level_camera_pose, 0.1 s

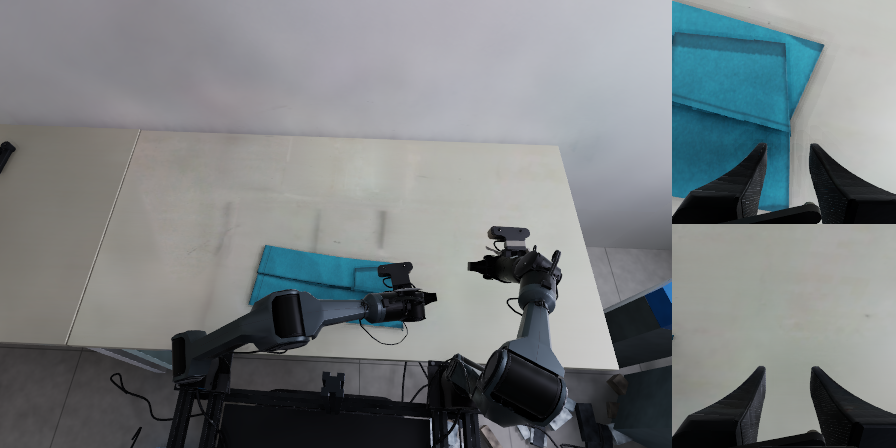R 387 901 361, 2 91 41, 100 1 -6, 37. L 168 1002 310, 6 94 34, 99 -10 10, 38. Camera 1044, 1 88 47, 100 -1 0
R597725340502591541600501494037 L542750328506594534599490510038

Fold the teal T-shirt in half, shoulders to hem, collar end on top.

R597725340502591541600500494038 L542753327505594534599491510038
